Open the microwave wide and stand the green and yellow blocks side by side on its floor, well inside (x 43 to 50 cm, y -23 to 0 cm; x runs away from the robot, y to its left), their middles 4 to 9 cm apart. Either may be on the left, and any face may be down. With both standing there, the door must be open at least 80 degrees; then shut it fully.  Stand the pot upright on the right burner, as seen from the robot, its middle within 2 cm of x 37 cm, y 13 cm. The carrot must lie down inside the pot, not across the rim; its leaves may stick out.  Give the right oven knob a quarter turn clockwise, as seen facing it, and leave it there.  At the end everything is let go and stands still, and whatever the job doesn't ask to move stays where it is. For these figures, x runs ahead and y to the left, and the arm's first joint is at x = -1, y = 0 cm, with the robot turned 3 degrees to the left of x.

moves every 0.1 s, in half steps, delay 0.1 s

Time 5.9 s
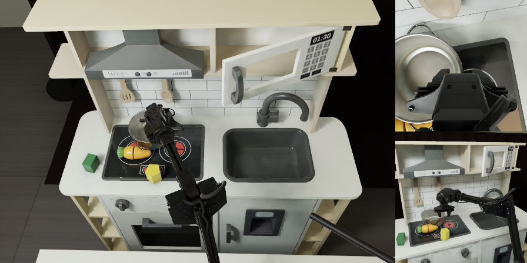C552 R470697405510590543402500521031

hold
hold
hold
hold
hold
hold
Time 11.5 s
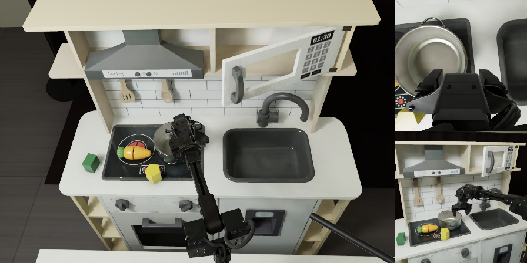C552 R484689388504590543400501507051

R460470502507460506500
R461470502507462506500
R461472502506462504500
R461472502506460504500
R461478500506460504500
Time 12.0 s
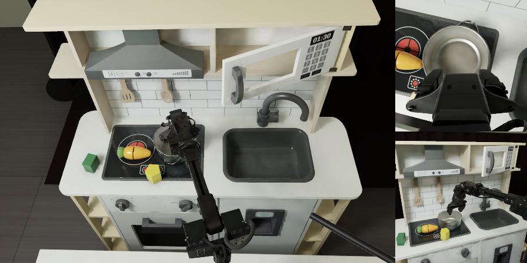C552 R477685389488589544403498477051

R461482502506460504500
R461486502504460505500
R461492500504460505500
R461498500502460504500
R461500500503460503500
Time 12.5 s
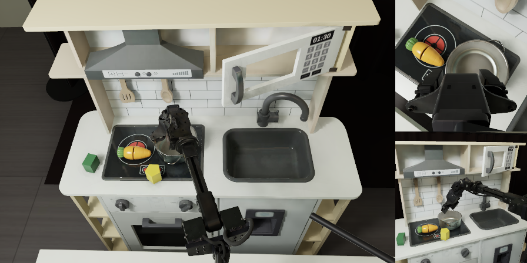C552 R468682389470586541417497445051

R461502502504460505500
R461506500502460505500
R461508500503460503500
R461512500503460503500
R461512500502460504500
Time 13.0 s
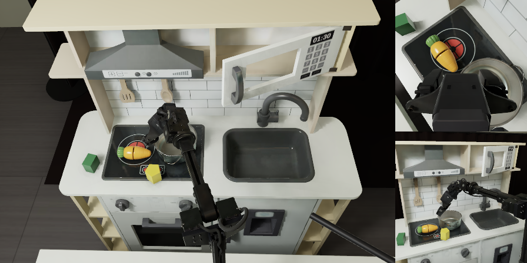C552 R460684390455584531440497420051

R461514500502460504500
R461516500503460503500
R464514498503464503500
R469512498502470504500
R473510499502474504500
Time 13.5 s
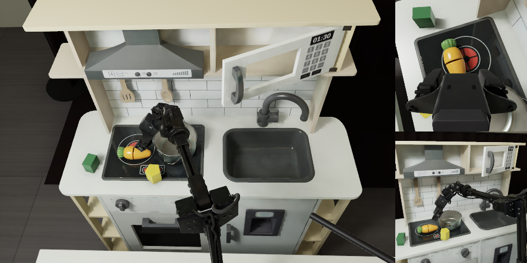C552 R452688390446583517468498405051

R475508498503476503500
R477506497501480502500
R479502496501482502500
R481502497503482503500
R481504497503482503500
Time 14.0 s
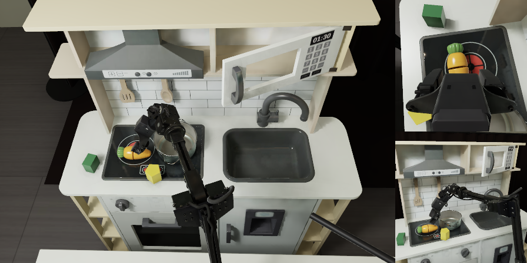C552 R448691390444582509483499401051

R479502498501482502500
R479502498501482502500
R486500497502488504500
R490496498501494502500
R492492497
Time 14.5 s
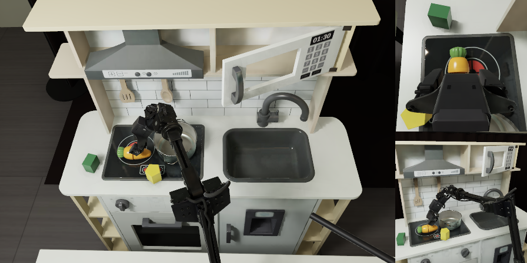C552 R446693390442582503493499400051

R494492496
R494494496
R493494499
R493494499
R494494496
R494494496
R494494496
R494492496
R494494496
R494494496
R489506496
R485520496
R482524495
R482524495
R485518496
R488514497503496503500
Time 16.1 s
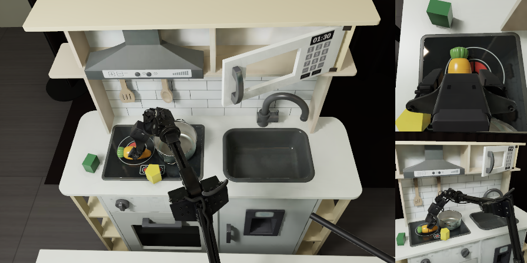C552 R444698390443582502494499400051

R490512498
R492512497
R492510497
R492510497
R490510498
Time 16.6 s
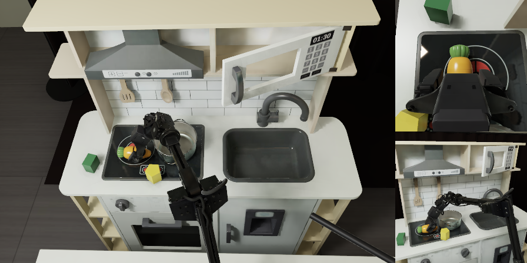C552 R444701390442582503495500400051

R492512497
R492506497
R493500499
R493496499
R493496499
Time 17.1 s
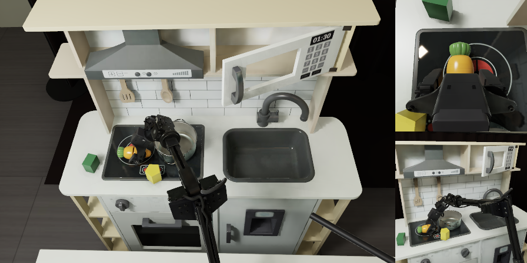C552 R444704390442582503495500400051

R493494499
R493494499
R493494499
R496498500
R496498500
R497498499
hold
R498500501500500500460
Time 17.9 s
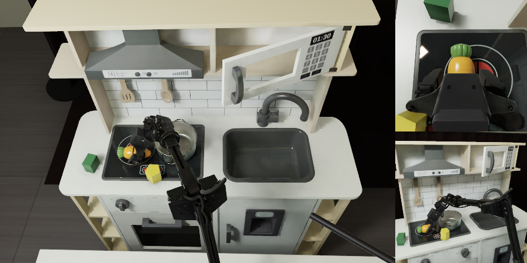C552 R443703389442581502496500400051

R498498501500500500460
R497498499500500500462
R497500499500500500464
R500500500500500500464
R498498501500500500464
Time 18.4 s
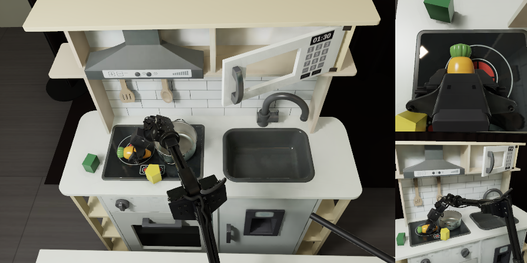C552 R443703389442581502496500400037

R498478496
R499458494
R501430493
R505416491502502499490
R528412499504512500490
R548422505504520500490
R565452513502526499490
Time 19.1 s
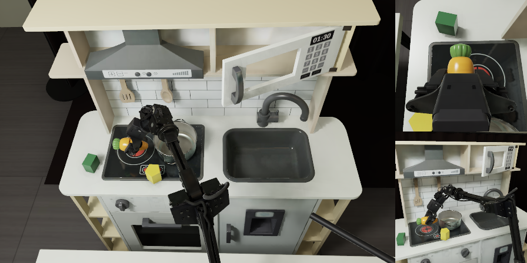C552 R445689388441581503492498400037

R576472523504532498490
R580486524502534499490
R580492522502534499490
R578492523502534499490
R578492523501534497490
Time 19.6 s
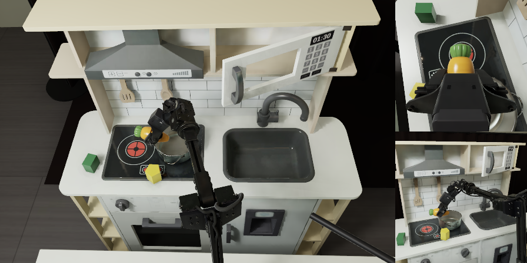C552 R460686392444581516470498404037

R567506519501528497490
R555520515502522499490
R534530507502514499490
R519532503502508499490
R508526499
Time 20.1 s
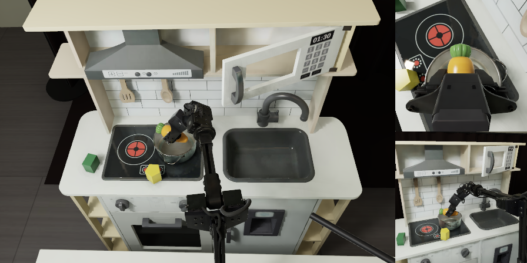C552 R471692396449582526453498412037

R504520500
R504518500
R504518500
R504514500
R504512500
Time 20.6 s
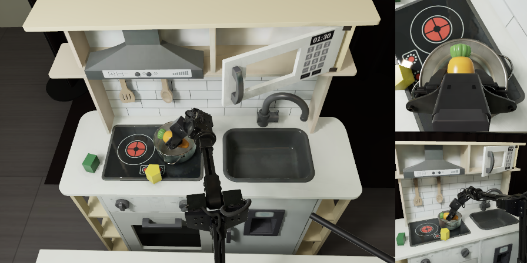C552 R471696395449582527453500412037

R504510500
R504510500
R503510503
R503512503
R503508501
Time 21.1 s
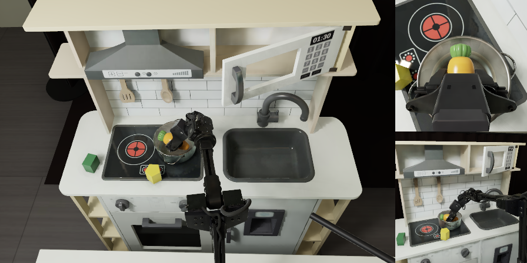C552 R471698395449581528453501412037

R504504500
R503500501
R505498502
R505498502
R504500500
R504500500
R505500502
R503498503
R503498503
R505498502
R504498500
R505498502
R503498503500502500516
R505498502500502500516
R503464501500502500513
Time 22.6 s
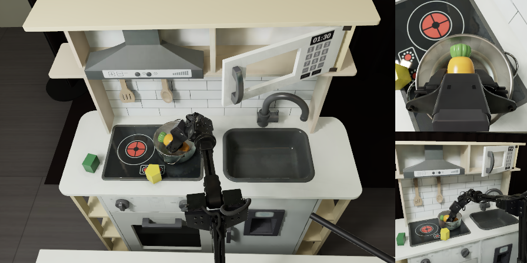C552 R471699395449581527453500412049

R503430501
R505414491507510501500
R508420479512518501500
R513444464519526503500
R515472454523534503500
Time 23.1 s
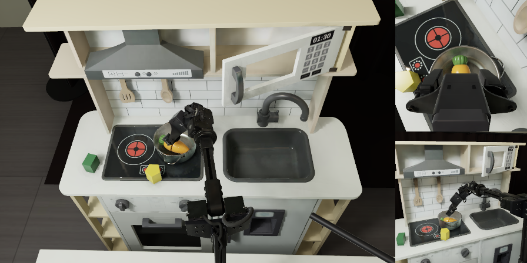C552 R473686393450578537443503418051

R513482451523536503500
R510474452523532503500
R511466460523532503500
R512462468526534504500
R509456476526534504500
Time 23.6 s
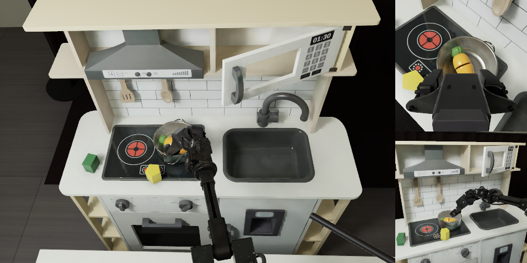C552 R476683385464570562422513439051

R508452479523532503500
R508448483523530503500
R509448485524530505500
R508448488524530505500
R509446490523532503500
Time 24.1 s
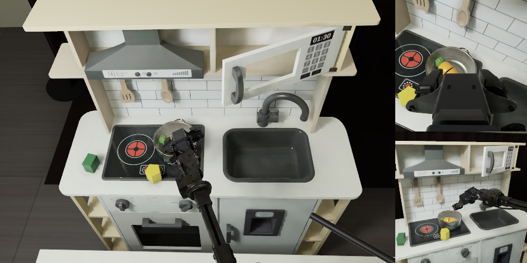C552 R480672382486555582406520471051

R509444492523532503500
R508442494523532503500
R509438496524532505500
R509438496524532505500
R510438498523532503500
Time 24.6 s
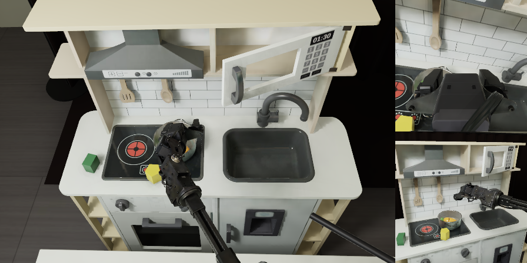C552 R484659381512537592402520505051

R511440500523532503500
R511442500522534506500
R509446500521534504500
R507446501521534504500
R509448500522534506500
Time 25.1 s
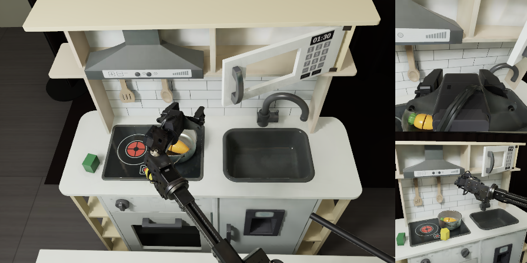C552 R488643380542518589409511541051

R515448509522534506500
R520450515521534504500
R534472533514522503500
R548494549507510501500
R554500544504508500500
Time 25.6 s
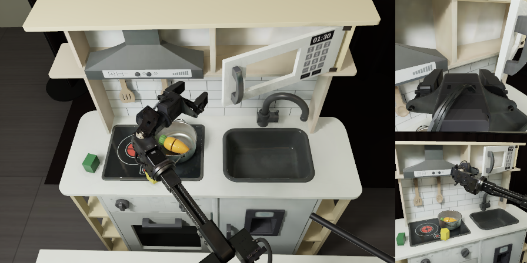C552 R493634385558508581419503558051

R550498495503508501500
R545498454
R538498442
R544484431506502504500
R547488427504502505500
